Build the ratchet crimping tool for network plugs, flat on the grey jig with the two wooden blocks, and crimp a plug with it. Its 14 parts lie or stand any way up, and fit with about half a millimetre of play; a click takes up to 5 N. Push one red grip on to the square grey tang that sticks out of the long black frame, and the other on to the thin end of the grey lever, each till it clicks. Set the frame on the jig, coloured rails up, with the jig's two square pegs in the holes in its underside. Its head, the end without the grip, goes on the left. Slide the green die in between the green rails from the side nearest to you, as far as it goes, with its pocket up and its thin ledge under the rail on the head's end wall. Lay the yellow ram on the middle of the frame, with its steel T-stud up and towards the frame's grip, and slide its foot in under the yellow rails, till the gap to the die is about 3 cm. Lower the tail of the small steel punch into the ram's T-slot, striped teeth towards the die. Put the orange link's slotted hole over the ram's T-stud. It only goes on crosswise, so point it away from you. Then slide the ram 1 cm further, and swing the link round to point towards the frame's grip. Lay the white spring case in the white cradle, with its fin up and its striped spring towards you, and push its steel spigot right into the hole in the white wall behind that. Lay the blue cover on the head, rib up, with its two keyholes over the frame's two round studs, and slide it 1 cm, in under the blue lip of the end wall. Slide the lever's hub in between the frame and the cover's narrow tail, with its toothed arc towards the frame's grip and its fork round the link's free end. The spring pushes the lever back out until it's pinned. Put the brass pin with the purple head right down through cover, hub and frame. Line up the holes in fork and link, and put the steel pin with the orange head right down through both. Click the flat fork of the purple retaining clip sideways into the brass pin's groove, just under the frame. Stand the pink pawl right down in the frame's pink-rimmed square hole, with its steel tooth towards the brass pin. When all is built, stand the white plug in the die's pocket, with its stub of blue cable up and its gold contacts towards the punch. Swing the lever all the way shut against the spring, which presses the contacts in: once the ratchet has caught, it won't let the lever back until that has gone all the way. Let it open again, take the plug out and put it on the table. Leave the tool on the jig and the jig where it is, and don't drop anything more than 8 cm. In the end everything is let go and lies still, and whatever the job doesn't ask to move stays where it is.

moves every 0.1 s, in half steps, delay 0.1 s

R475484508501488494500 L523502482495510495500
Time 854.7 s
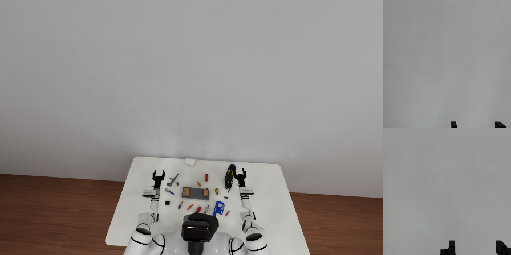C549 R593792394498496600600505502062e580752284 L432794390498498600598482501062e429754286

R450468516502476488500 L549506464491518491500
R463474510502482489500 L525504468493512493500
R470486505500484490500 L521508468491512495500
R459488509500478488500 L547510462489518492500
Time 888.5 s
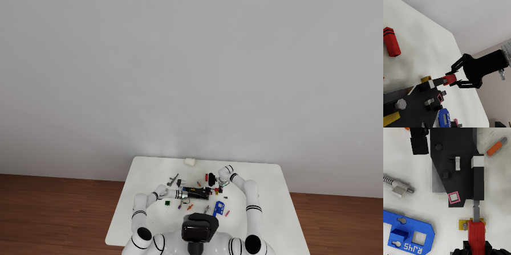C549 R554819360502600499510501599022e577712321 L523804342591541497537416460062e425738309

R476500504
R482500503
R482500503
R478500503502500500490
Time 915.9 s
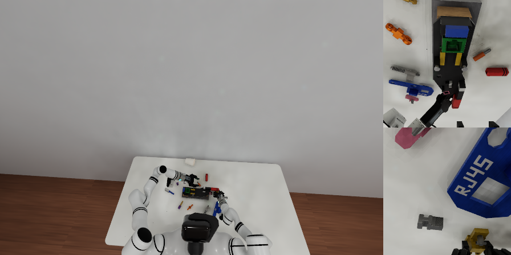C549 R551832363493570571400499491024e587754265 L510791365581559497506496600043e427731315

R498500500500500500476
R498500500500500500479e510496513
R498500500500500500479e510496511
R502500502500500498480
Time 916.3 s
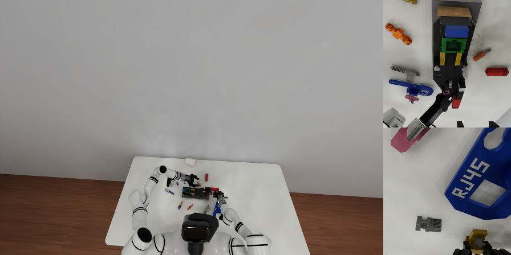C549 R550832363493570571400499491021e587754265 L510791365581559497506496600043e427731315

hold
hold
hold
hold
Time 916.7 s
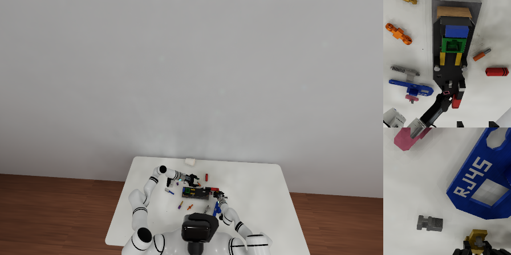C549 R550832363493570571400499491021e588754266 L510791365581559497506496600043e427731315

hold
hold
R506492489
R511482478
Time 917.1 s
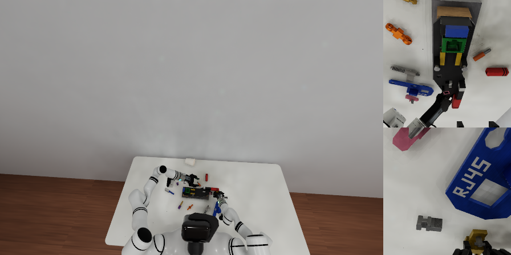C549 R551832363493570571400500491021e589753264 L510791365581559497506496600043e427731315

R520468460
R528458447
R522446446498494498490
R513438451495490497490
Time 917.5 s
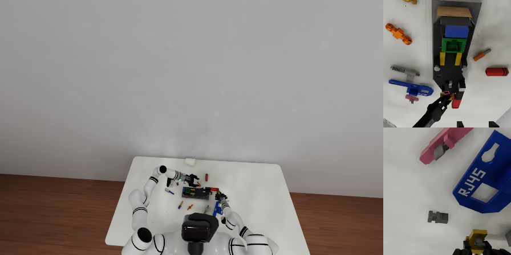C549 R554823354492571570401500489021e596750261 L510791365581559497506496600043e427731315

R490434477493478497490
R475438494489468496490
R465438508491462493490
R461442512493462495490
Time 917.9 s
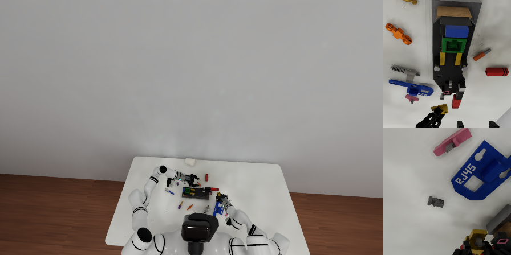C549 R548810350479576561406501467021e608739270 L510791365581559497506496600043e427731315

R459450513495462495490
R459454513495460497490
R457460511496460499490
R462464514498462498490
